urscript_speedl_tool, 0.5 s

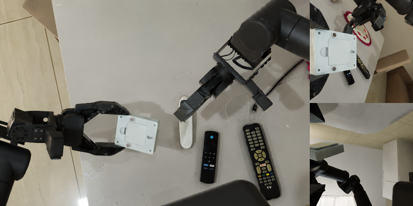R 43 880 148, -71 22 -67, -13 -98 -17, 108. L -67 919 140, 94 33 1, -16 46 -87, 82. Camera 1074, 0 98 22, 100 0 0

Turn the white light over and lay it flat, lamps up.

speedl(in_tool([0.010, 0.122, 0.042, -1.18, -0.28, 0.81]), a=5) # right
rq_move(0) # right
speedl(in_tool([0.177, -0.067, -0.011, 0.24, 0.47, 0.87]), a=5) # left
rq_move(158) # left
